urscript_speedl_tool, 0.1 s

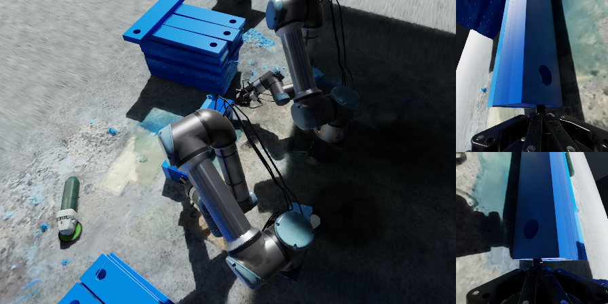R 27 1144 1080, -75 65 -9, -65 -70 29, 0. L -196 1141 591, -43 66 62, 65 70 -30, 0. Camera 1212, 0 83 55, 100 0 0

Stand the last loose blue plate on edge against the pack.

speedl(in_tool([-0.009, 0.005, 0.008, 0.00, 0.00, 0.00]), a=5) # right
rq_move(255) # right
speedl(in_tool([-0.008, -0.002, 0.011, 0.00, 0.00, 0.00]), a=5) # left
rq_move(254) # left
